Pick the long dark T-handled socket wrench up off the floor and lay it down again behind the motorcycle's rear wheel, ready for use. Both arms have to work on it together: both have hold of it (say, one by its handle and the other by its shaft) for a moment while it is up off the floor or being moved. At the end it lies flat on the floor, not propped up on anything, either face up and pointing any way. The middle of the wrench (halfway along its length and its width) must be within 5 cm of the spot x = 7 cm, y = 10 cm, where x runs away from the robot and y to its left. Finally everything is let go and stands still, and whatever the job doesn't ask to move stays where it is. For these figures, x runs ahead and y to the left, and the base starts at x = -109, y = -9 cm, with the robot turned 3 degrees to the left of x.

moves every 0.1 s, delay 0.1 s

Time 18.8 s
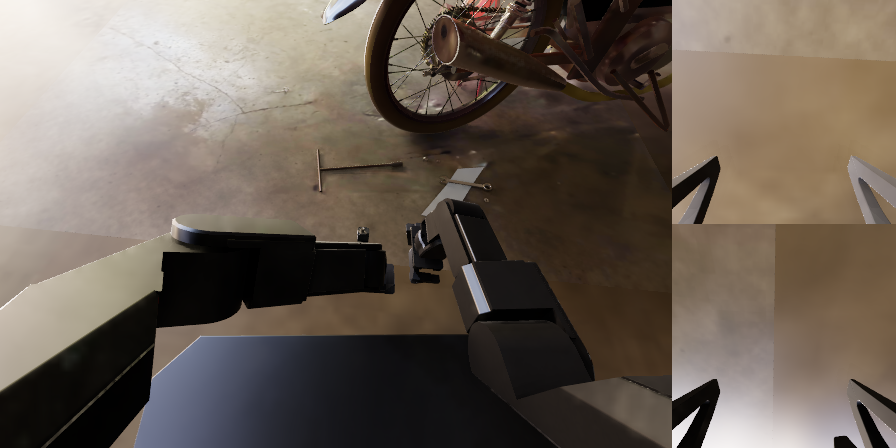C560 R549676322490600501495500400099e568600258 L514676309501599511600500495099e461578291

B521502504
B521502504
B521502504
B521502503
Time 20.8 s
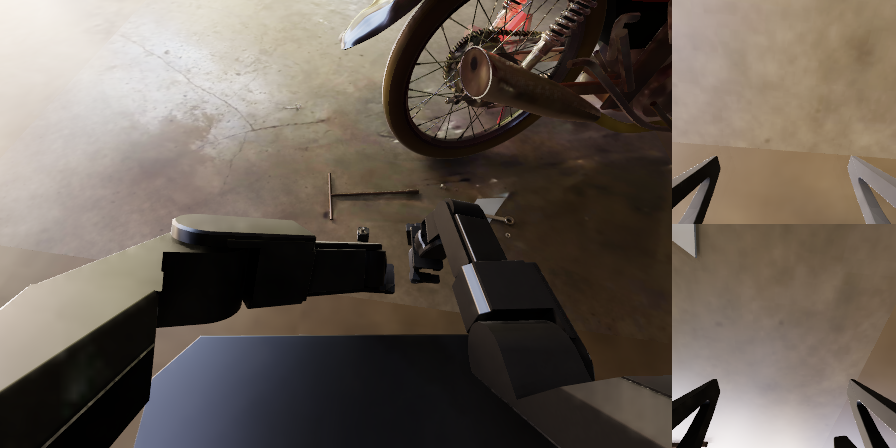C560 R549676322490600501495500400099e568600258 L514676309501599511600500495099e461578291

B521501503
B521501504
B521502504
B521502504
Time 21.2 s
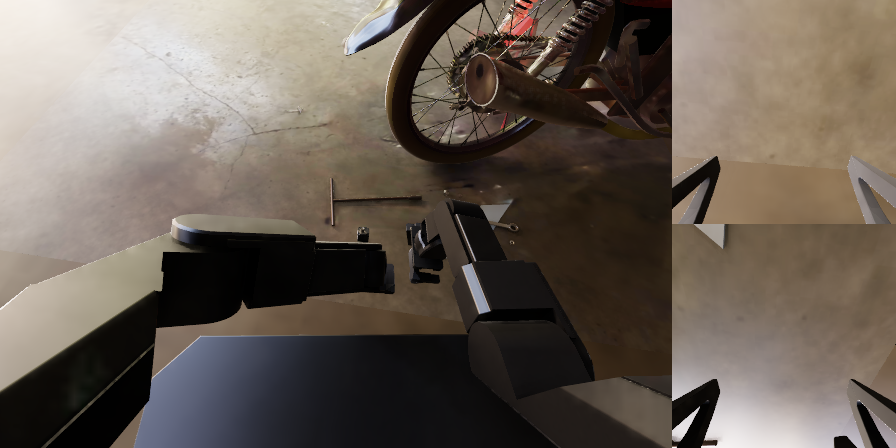C560 R549676322490600501495500400099e568600258 L514676309501599511600500495099e461578291

B521502504
B521502504
B521502503
B521502503
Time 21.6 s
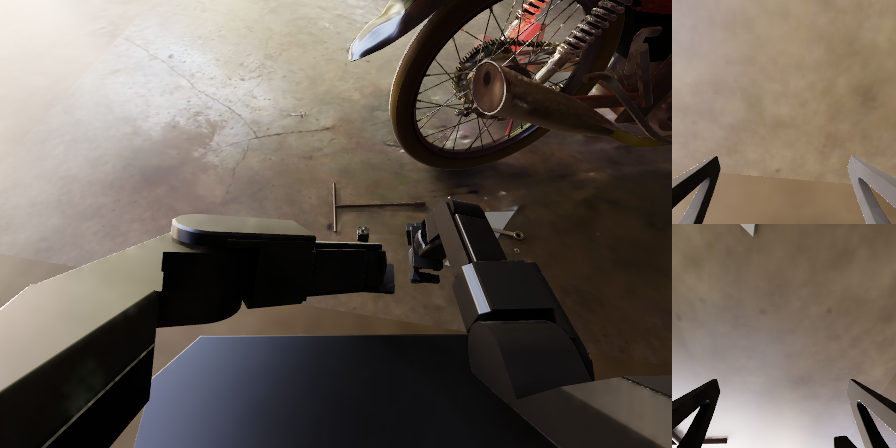C560 R549676322490600501495500400099e568600258 L514676309501599511600500495099e461578291

B521502504
B521502504
B521501504
B521501504
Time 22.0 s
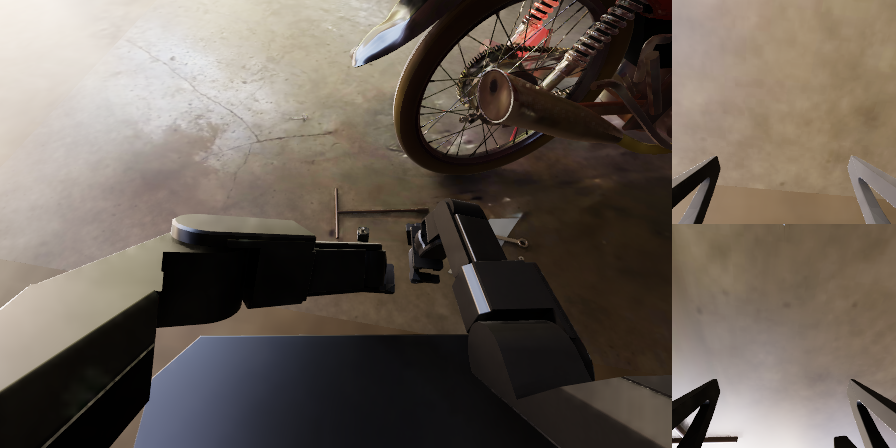C560 R549676322490600501495500400099e568600258 L514676309501599511600500495099e461578291

B520501504
B520502503
B520502504
B521502504
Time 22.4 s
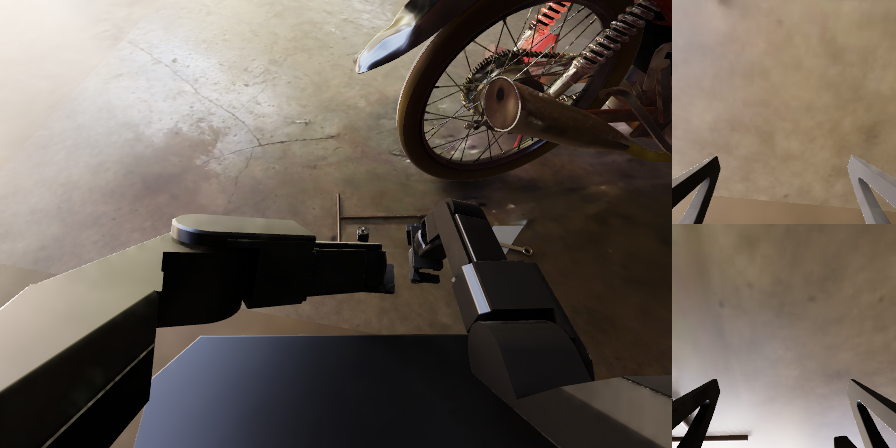C560 R549676322490600501495500400099e568600258 L514676309501599511600500495099e461578291

B521502504
B521502504
B521502503
B521501503
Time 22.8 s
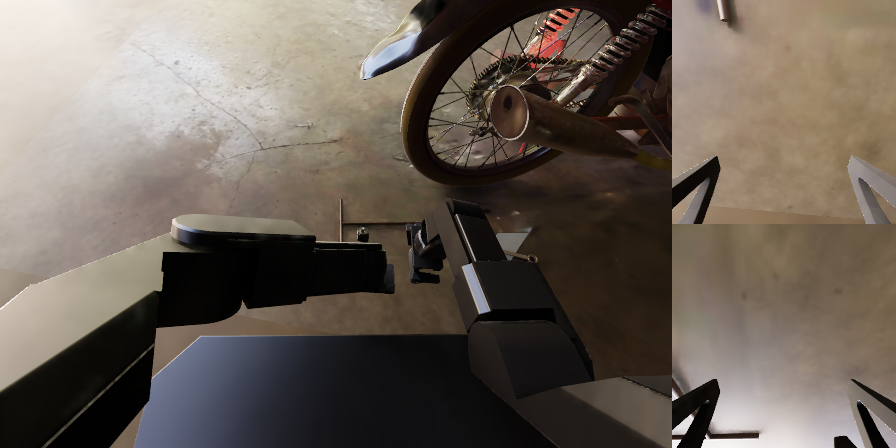C560 R549676322490600501495500400099e568600258 L514676309501599511600500495099e461578291

B521501504
B521501504
B521502504
B521502504
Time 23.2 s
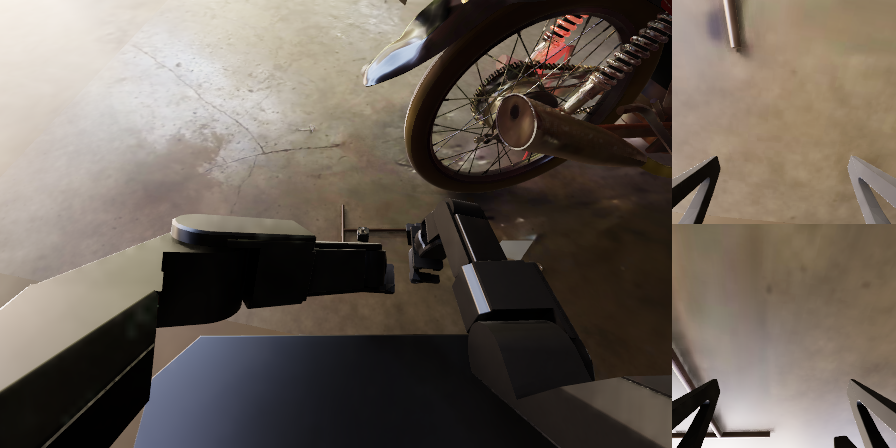C560 R549676322490600501495500400099e568600258 L514676309501599511600500495099e461578291

B521502503
B521502503
B521502504
B521502504
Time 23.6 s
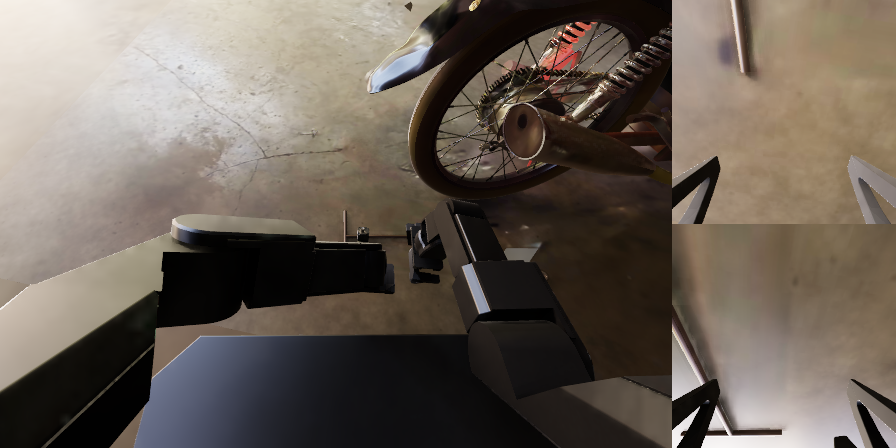C560 R549676322490600501495500400099e568600258 L514676309501599511600500495099e461578291

B521501504
B521501504
B521501503
B521502503
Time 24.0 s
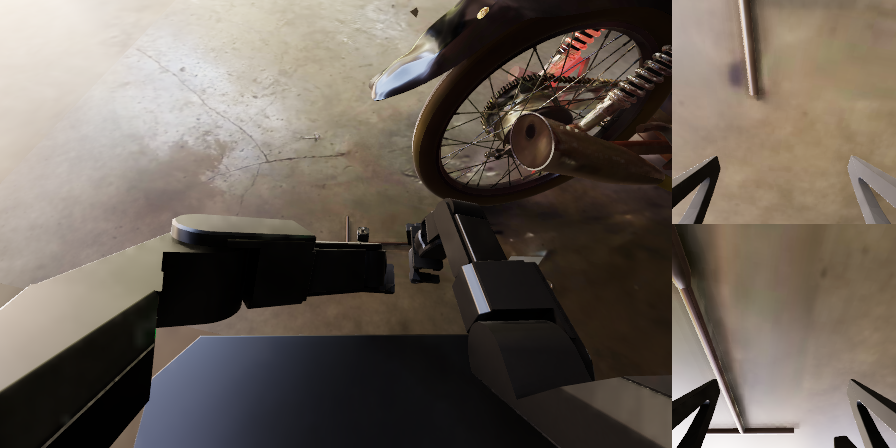C560 R549676322490600501495500400099e568600258 L514676309501599511600500495099e461578291

B521502504
B521502504
B521502504
B521501504
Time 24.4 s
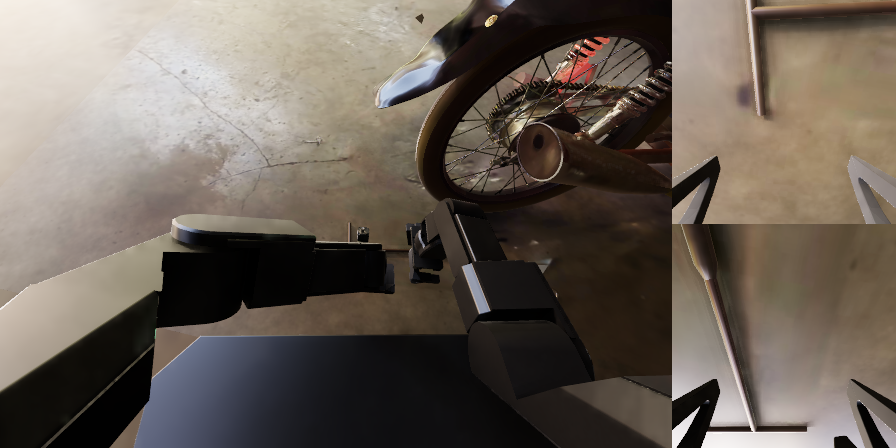C560 R549676322490600501495500400099e568600258 L514676309501599511600500495099e461578291

B521501504
B520501504
B520502504
B520502504
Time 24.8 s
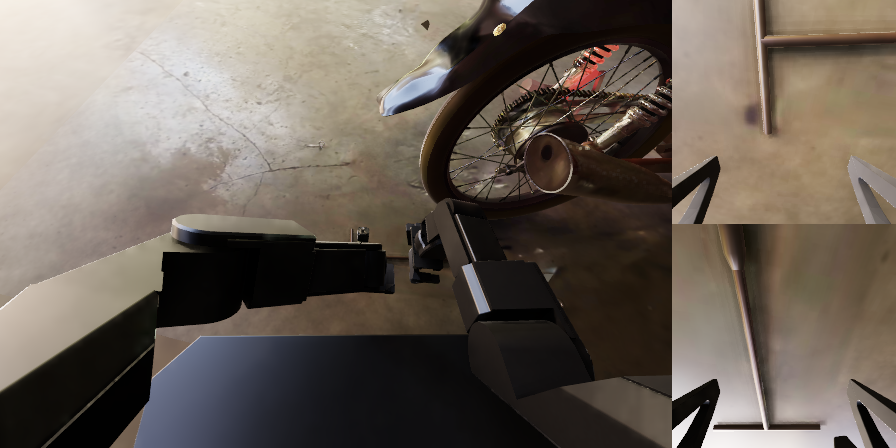C560 R549676322490600501495500400099e568600258 L514676309501599511600500495099e461578291

B521502503
B521502503
B521502504
B521502504
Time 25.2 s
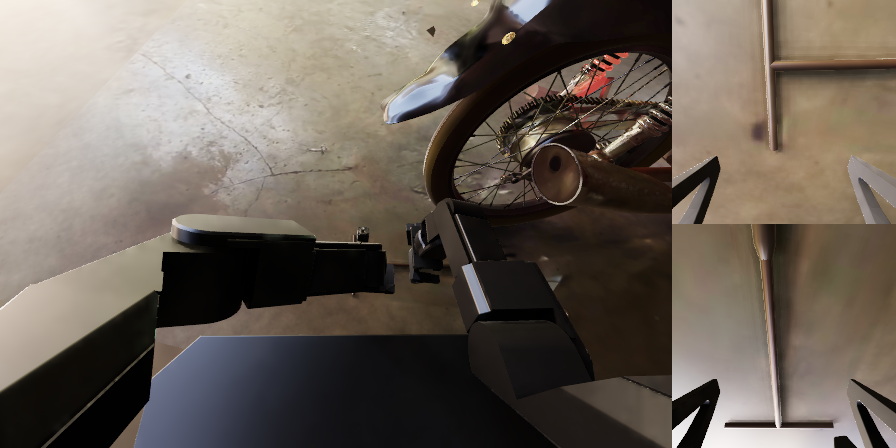C560 R549676322490600501495500400099e568600258 L514676309501599511600500495099e461578290

B521501504
B516501503
B511501501
B506501500
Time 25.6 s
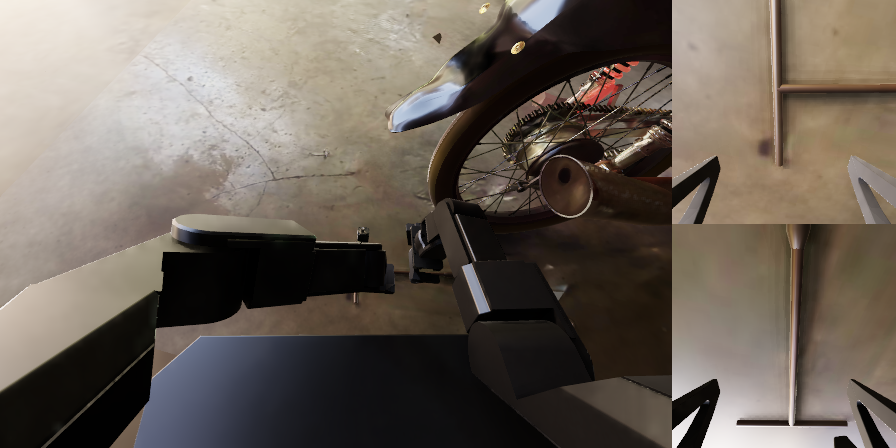C560 R549676322490600501495500400099e568600258 L514676309501599511600500495099e461578290

hold
hold
hold
R500507495500499500462 L499507496498499500463
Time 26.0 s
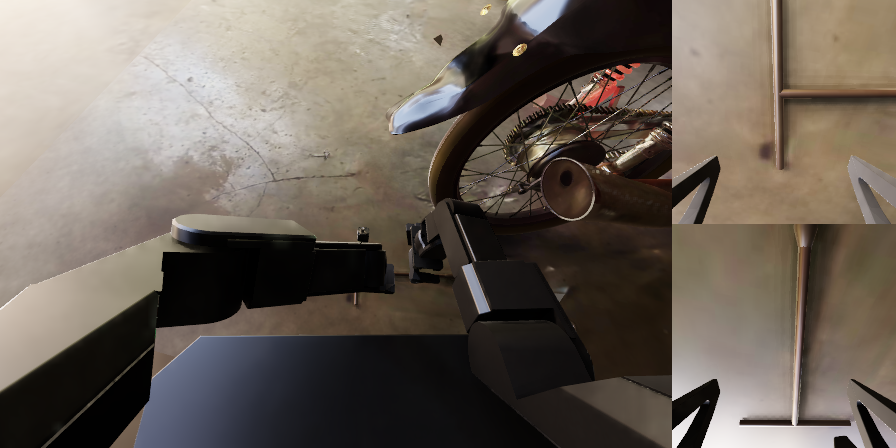C560 R549676322490600501495500400099e568600258 L514676309501599511600500495099e461578290

R500512490499499500462 L497513492495499500463
R502517486498499499476 L494518492494499501477
R504521483497499498500 L495519491495499502500
R505517484497499498500 L499513493497499502500
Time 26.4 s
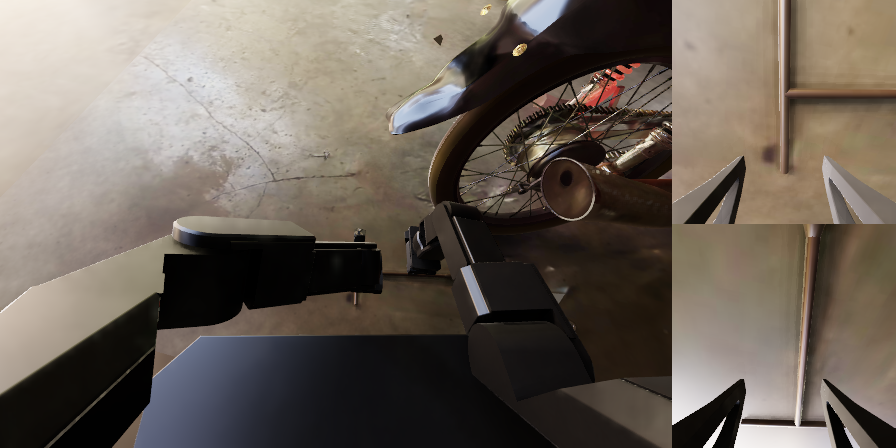C560 R547678322489599503495503400059e568601258 L513679308501600506600500496060e462579290

R504514488498499498500 L501511494
R505514492 L501511495
R505512491 L499510495
R505510492497499499500 L499509494
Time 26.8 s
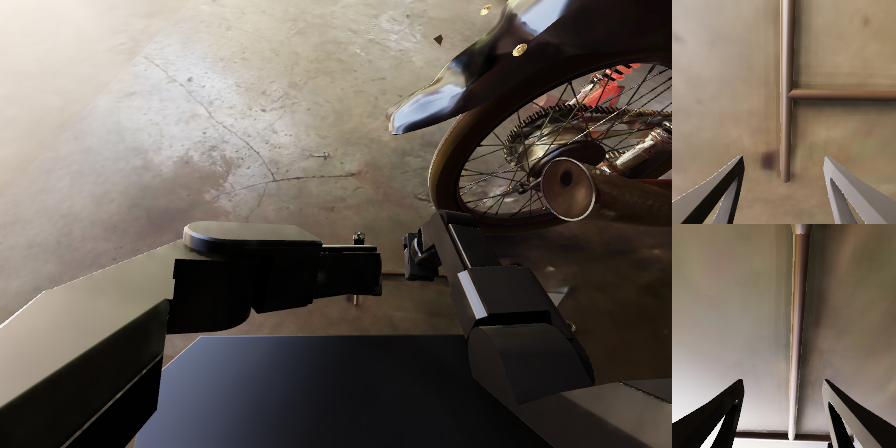C560 R547681320490599503495502400060e568601258 L513682307500600505600500496061e465580289

R505509495 L501508496
R506509496 L502507496
R505506498 L502507495
R505503501 L502506495
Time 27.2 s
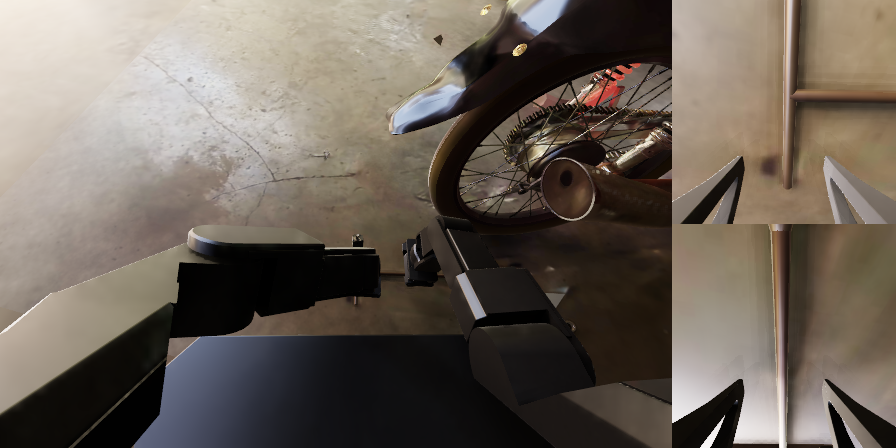C560 R547685318490599500496500400060e568601258 L512684307500600505600501497061e466581288

R505502502 L501506495
R505502503 L502505495
R505502503 L501504495
R505501502 L502504495
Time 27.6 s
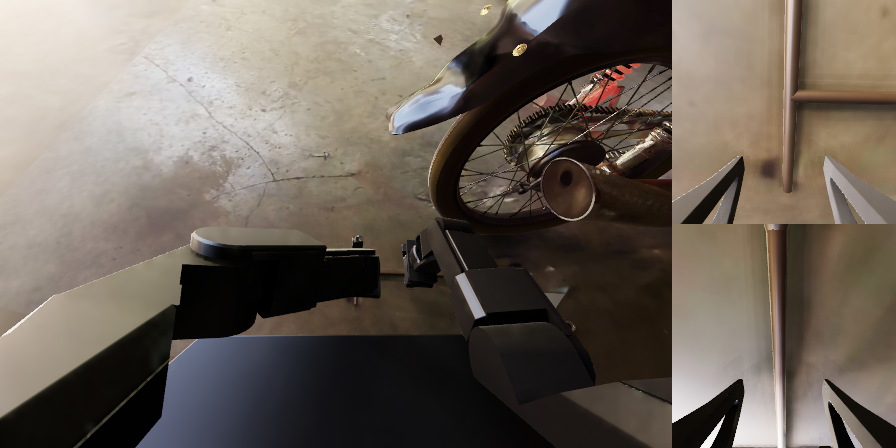C560 R547685317490599500496500400060e568601258 L512685307499600504600501497061e467581287

R505501502 L502504495
R505501502 L502504495
R505501502 L502503496
R504501502 L501503499
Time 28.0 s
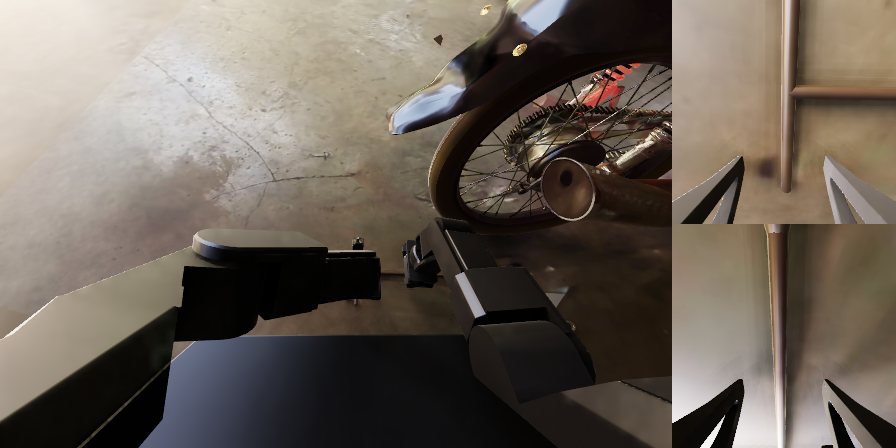C560 R548686318490600500496500400060e568600258 L513686306499600504600501497061e467581287

R502501502 L500502500
R501502500 L499502500
R500502500 L500502500
R501503499 L500503500
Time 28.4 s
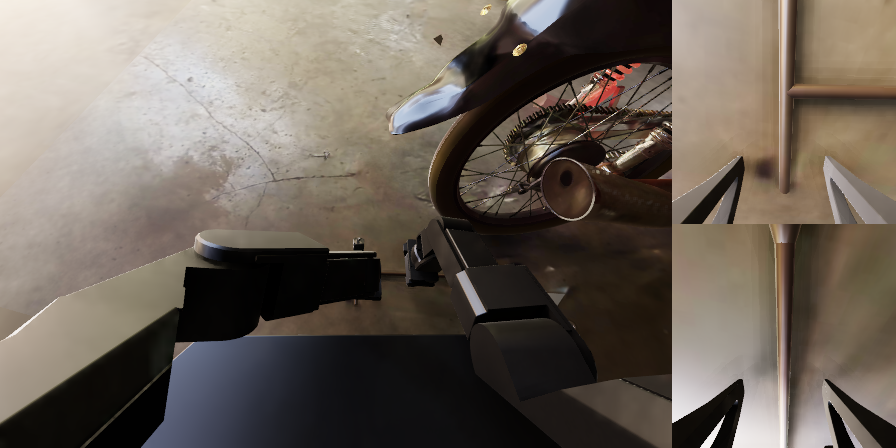C560 R548686318491600500496500400060e568600259 L513686306500600504600501497061e468582287

R500502500 L500503500e498505496
R500502500 L500502500e498505496
R500502501 L501503497498498498500
hold
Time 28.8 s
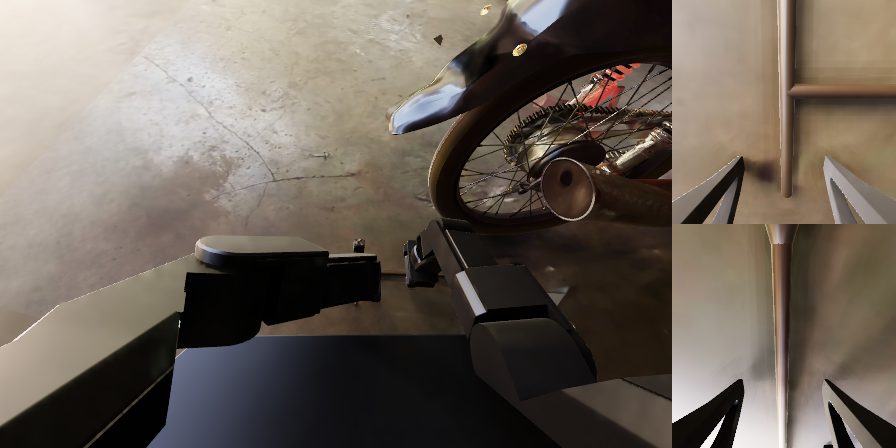C560 R549686318491600500496500400060e568600259 L513687306499600504600501495061e468583285

L498501502
L498501501
L498501502
L498501501
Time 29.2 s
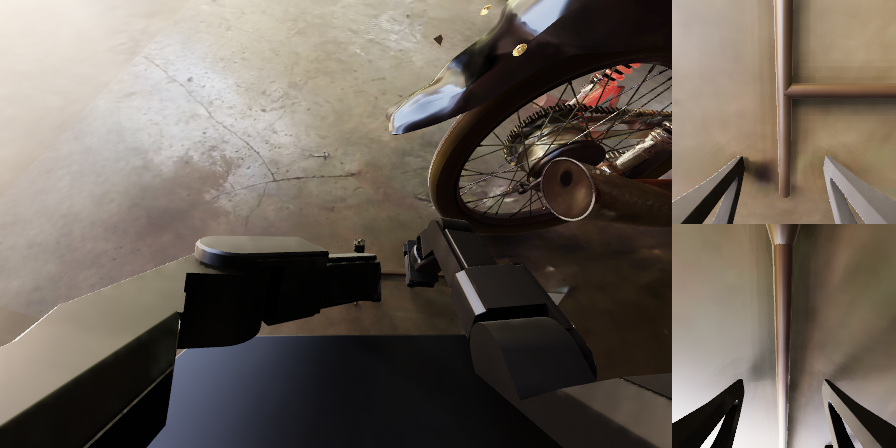C560 R549687318491600500496500400060e568600259 L513687306500600504600501495061e468583285

hold
hold
hold
R500501500500500500479 L501500500500500500478
R500501500500500500479 L501500500500500500478
